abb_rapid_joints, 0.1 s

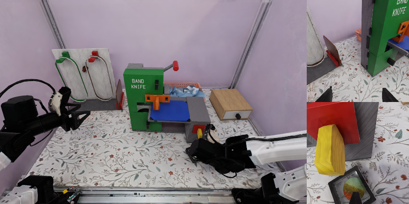R joints 72 77 36 -31 42 71, 189 -205 77, 73 1 -68, -10 -99 -12, 0. L joints -4 36 32 -15 32 10, 252 292 252, 76 -59 -26, -62 -79 -1, 67. Camera -174 6 647, 77 1 -64, 0 -100 -1
T_ROB_R: MoveAbsJ [72.1,76.6,36.2,-30.8,42.3,71.4], vmax, fine, tool0;
T_ROB_R: g_MoveTo 0.0;
T_ROB_L: MoveAbsJ [-3.8,35.8,32.3,-15.4,31.9,9.9], vmax, fine, tool0;
T_ROB_L: g_MoveTo 66.6;

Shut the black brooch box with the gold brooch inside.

T_ROB_R: MoveAbsJ [72.0,75.5,30.7,-23.8,45.7,74.9], vmax, fine, tool0;
T_ROB_L: g_MoveTo 65.8;
